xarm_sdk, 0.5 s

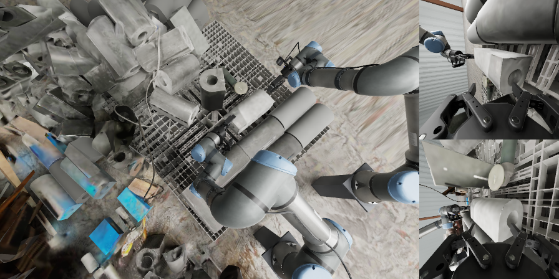R 661 -263 147, -2 84 -55, 1 -55 -84, 87. L 654 18 149, 19 -87 -46, -10 45 -89, 88. Camera 458 331 1204, 17 -14 -97, -61 -79 1
right.set_servo_cartesian([661.2, -263.4, 147.3, -123.1, 0.2, 1.3])
right.set_gripper_position(846)
left.set_servo_cartesian([653.7, 18.5, 149.4, -117.7, -0.2, -167.7])
left.set_gripper_position(850)

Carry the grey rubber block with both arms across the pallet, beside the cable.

right.set_servo_cartesian([660.7, -259.5, 141.4, -123.0, 0.3, 1.3])
right.set_gripper_position(850)
left.set_servo_cartesian([654.4, 15.7, 145.2, -117.6, -0.1, -167.8])
